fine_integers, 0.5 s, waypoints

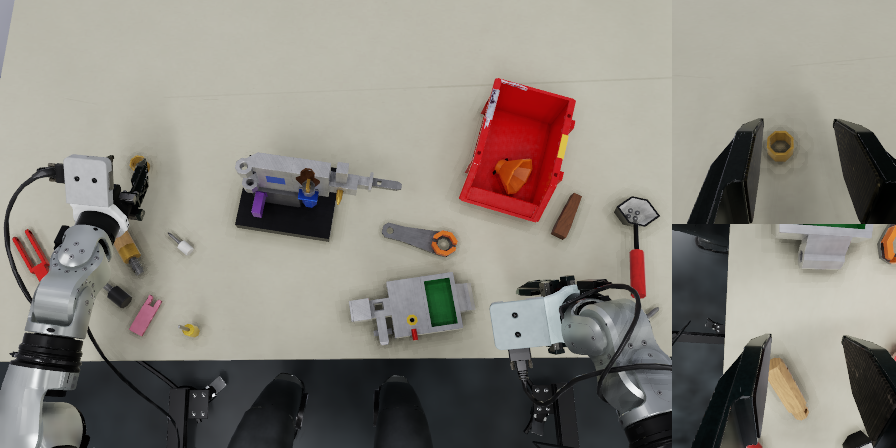R 240 -230 96, 14 26 -96, 96 22 20, 41. L 393 293 86, 91 -1 -42, -2 -100 -1, 40. Camera 137 -6 823, 26 2 -97, 8 -100 0
24050,-23018,9612,-18810,-24134,-4565,4083,39317,29272,8595,26504,-332,16842,4042

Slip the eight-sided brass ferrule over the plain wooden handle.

23194,-26396,6704,-17994,-26993,-616,4142,39354,30452,3842,26898,-686,15653,4133
